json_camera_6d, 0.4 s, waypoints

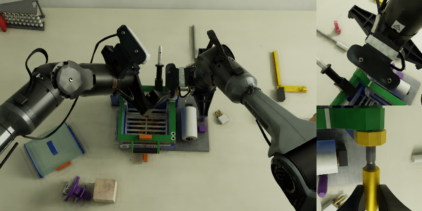R 103 -42 840, -2 18 98, 2 -98 18, 15. L -17 -57 676, 64 -8 77, 53 77 -36, 99. Camera 849, 4 -42 -91
{"right": {"position": [0.103, -0.042, 0.840], "rotation": [-1.000, -0.022, -0.014, 0.020, -0.984, 0.176], "gripper": 0.015}, "left": {"position": [-0.017, -0.057, 0.676], "rotation": [0.558, -0.639, -0.530, 0.534, 0.765, -0.360], "gripper": 0.099}}

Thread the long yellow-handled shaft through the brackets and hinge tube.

{"right": {"position": [0.089, -0.043, 0.840], "rotation": [-1.000, -0.021, -0.010, 0.019, -0.984, 0.176], "gripper": 0.009}, "left": {"position": [-0.017, -0.057, 0.677], "rotation": [0.558, -0.638, -0.530, 0.534, 0.766, -0.359], "gripper": 0.100}}
